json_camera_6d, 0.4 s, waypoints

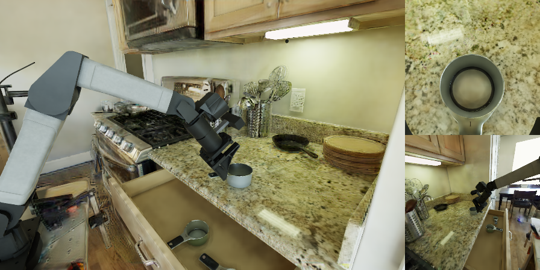R 52 118 600, 57 66 48, 39 30 -87, 47. Camera 361, -3 -94 -33
{"arm": {"position": [0.052, 0.118, 0.600], "rotation": [0.722, -0.686, 0.087, 0.387, 0.297, -0.873], "gripper": 0.047}}

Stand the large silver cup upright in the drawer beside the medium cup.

{"arm": {"position": [0.052, 0.122, 0.601], "rotation": [0.726, -0.681, 0.093, 0.387, 0.295, -0.874], "gripper": 0.046}}
